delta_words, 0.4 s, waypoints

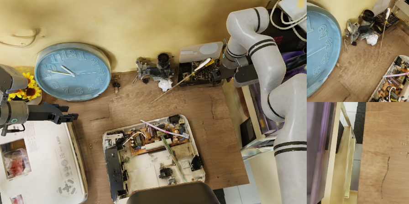R 239 820 385, 4 100 -1, -96 3 -28, 48. L -247 709 230, 55 80 25, 74 -32 -59, 43. Camera 962, 0 94 35, 100 0 0

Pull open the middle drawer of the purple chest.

R right 11 up 5 near 23 tipnear 4 ccw 16 tipright 7 open 5 L right 0 tipaway 0 open 1
